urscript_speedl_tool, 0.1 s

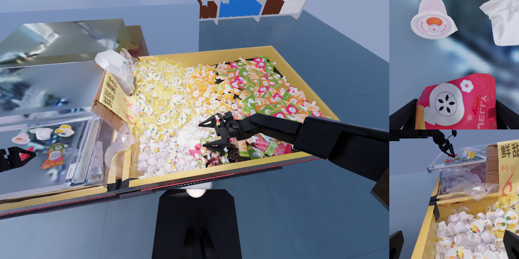R 38 441 233, -99 2 -14, -13 14 98, 98. L -623 437 133, -16 86 49, 95 0 32, 73. Base. Camera 747, 1 87 50, 100 -1 0

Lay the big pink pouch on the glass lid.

speedl(in_tool([0.000, 0.000, 0.000, 0.00, 0.00, 0.00]), a=5) # right
rq_move(1) # right
speedl(in_tool([0.000, -0.004, 0.000, 0.00, 0.00, 0.00]), a=5) # left
rq_move(77) # left
set_base([0.000, 0.000, 0.00])
